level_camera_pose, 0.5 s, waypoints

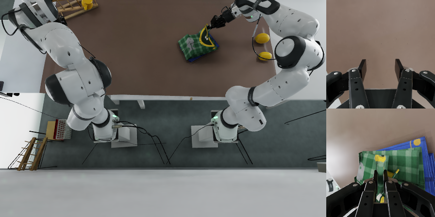R 308 1020 806, -70 71 -9, 69 70 17, 12. L -555 908 652, 0 100 -1, 22 1 98, 51. Camera 1139, 0 97 25, 100 0 0
R577755451430571491569570517012 L361727413500600499522501598051

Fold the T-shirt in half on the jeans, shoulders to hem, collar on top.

R582766456430571489569571515000
